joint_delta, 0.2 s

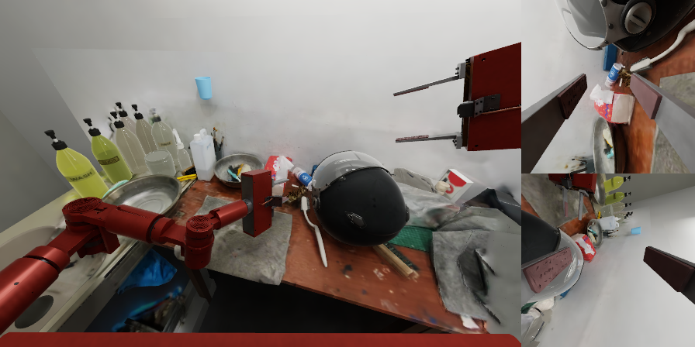R joints 73 49 -58 -90 2 -42 47, 492 -310 405, 52 74 -41, 34 26 90, 94. L joints 9 89 9 -102 -6 58 -14, 530 -77 152, 69 -65 -31, -43 -2 -90, 56. Torso joints 549. Base. Head 0 38. Camera 108 0 540, 80 0 -61, 0 -100 0

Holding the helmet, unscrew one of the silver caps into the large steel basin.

R469596503581480383425500 L491431482538393259524499 B500500500 E500500
